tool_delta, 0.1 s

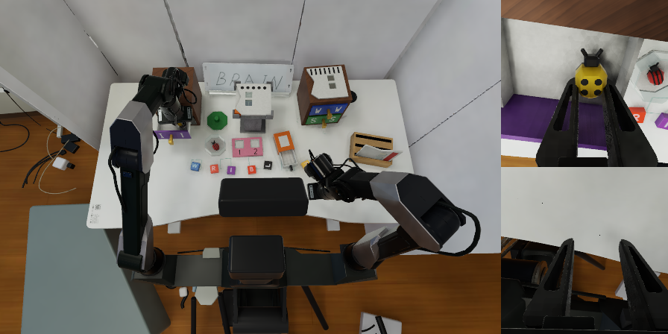R 222 875 207, -3 98 19, 100 1 9, 42. L -249 851 443, -7 99 12, 99 5 12, 23. Camera 983, 0 95 32, 100 0 0

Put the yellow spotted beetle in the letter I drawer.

R500500500500500500501 L504498506500499500487
